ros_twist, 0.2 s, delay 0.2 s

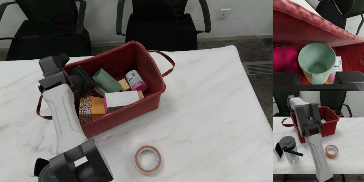R 511 141 114, 60 -34 -72, 36 -69 63, 18. Camera 148 -12 765, 47 1 -88, 0 -100 -1

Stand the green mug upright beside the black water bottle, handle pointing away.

twist: {linear: {x: -0.032, y: -0.066, z: 0.103}, angular: {x: 0.19, y: -0.52, z: 0.47}}
gripper: {position: 0.000}
